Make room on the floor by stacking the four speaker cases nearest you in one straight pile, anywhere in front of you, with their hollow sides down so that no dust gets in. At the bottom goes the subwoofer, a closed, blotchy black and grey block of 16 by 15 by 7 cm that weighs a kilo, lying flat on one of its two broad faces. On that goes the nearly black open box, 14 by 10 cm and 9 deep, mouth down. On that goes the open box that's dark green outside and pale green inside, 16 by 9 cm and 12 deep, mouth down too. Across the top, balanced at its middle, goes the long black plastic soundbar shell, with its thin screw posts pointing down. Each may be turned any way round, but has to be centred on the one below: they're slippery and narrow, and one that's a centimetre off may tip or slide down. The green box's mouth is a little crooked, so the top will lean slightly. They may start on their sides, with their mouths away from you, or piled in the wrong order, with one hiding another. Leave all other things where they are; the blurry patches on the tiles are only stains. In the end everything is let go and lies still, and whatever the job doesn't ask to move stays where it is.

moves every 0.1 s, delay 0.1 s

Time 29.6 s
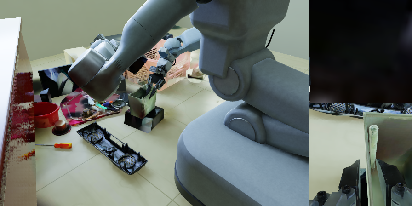C532 R488653507457562435414494551003e603569555 L468612541527540588573433508095e462566386

hold
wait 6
R502486499501499501498 L500501500500501501490
R504473499502499502498 L500502500500502502490
R511473497504497508498 L500507501498506505490
R516479494507494513498 L501511501497509508490e486490512
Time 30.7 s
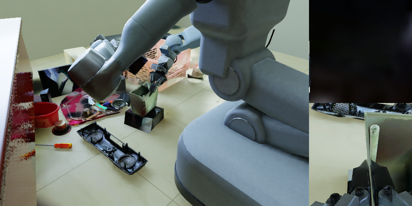C532 R490648506456563436414490549003e607567556 L468613541529541586575434507095e461566387

R525487490508493514498 L501513503497510509490e483488515
R527488488508493514498 L502515501496511510490
R529490488508493514498 L501516501496511510490
R527489488508492515498 L502514503496511510490
R527489488508492515498 L502514503496511510490e485488520
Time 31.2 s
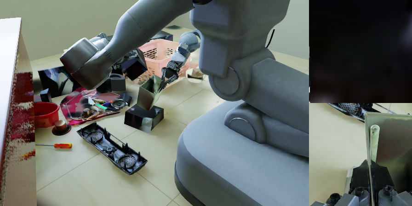C532 R502643504448561440415461535003e624561557 L469620540537552577585448495095e455562394

R527490489509493515498e535489493 L502514503496511510490e484485521
R527490491509494514498e534488492 L502515500496511510490
R525489492508494514498 L503515499496511510490
R523489495508494515498 L505515497496512510490
R523492496509494514498 L505515496497512510490
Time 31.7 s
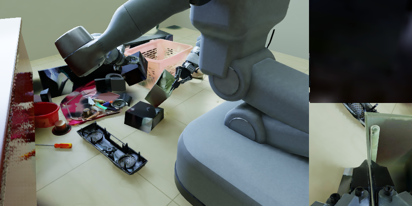C532 R516640500439556444425435516003e640554554 L471629540541565565591463480095e449557403

R524493498509494514498 L505516494497511510490e490486515
R523493498509494514498 L506516492496511509490e489484515
R522495501509495514498 L506517489496512510490
R521495502509495514498 L506516489496512510490
R521496505509495514498 L509516487496512510490
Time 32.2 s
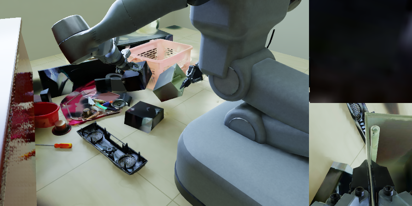C532 R527637500431549447445417494003e651546551 L473638534540576551590478462095e445551410

R520497508509496514498 L509515487497512510490
R519500511510497513498 L511516484497512510490
R519501512510497513498 L512516482497512509490e494488509
R518500512510496514498 L513516481496513509490e494487510
R518501513510496513498 L509516482496513510490
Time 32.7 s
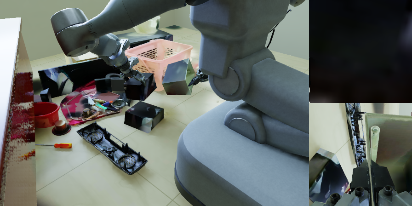C532 R537634504423539449471408474003e657540550 L478647525535586538583490445095e443548413

R511502510506498507498 L508508491498507505490
R509502509505499506498 L507507492499506505490
R509499508507498509498 L505509490499507506490
R512501508506498507498 L508510489498507505490
R508501506504499504498 L506506494499505504490e497492509
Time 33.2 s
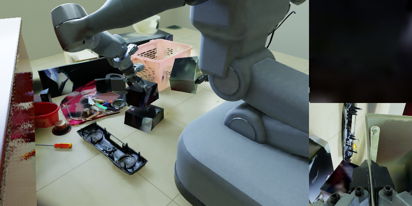C532 R543634508420532449488409461003e658538549 L480653518530591529575496434095e442545416

R504501505502500503498 L504505498500503502490e497492509
R502500503501500502498 L501506500500503502490
R502501503502500501498 L501507500
R501499502501500502498 L501507500500501502490
R501499502501500502498 L500507500
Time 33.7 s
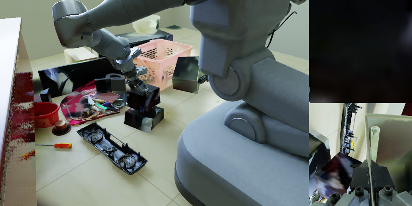C532 R545634509419530450492410458003e659538549 L482656516528592527572498430095e442544418

R502501503 L502508499499502501490
R501500502501499501498 L501506500e499496508
R500500502 L500502501
R499500503 L498500502
R499499502 L499499502
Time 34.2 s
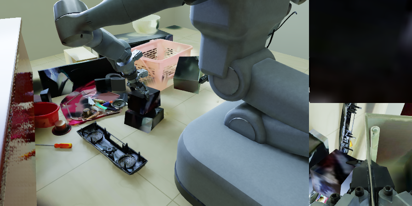C532 R546635509419530449494410457003e659538549 L482659515528593525570498429095e442543420

R499499501 L500500502
R499499501 L500500502
R499499501 L500499502
R499499501 L500499502
R499499501 L500500502
L500500502
L500499502
L500499502
L500500502
L500500502
L500504503501500501490
L500508504
L501510503502500501490
L500509502
L500508500
